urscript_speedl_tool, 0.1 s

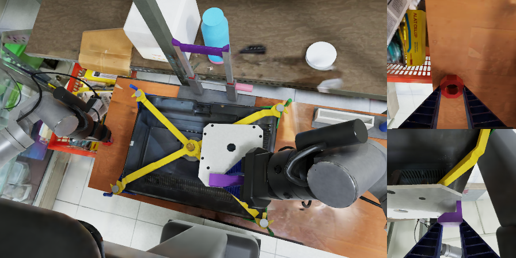R -43 628 37, -63 78 0, -10 -8 -99, 28. L -486 839 200, 0 100 0, 99 0 -14, 38. Camera 854, -19 95 25, 98 20 0

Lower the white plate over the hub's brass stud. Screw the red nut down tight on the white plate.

speedl(in_tool([-0.122, -0.011, 0.080, 0.14, -0.02, -0.06]), a=5) # right
rq_move(255) # right
speedl(in_tool([0.000, 0.000, 0.000, 0.00, 0.00, 0.00]), a=5) # left
rq_move(255) # left
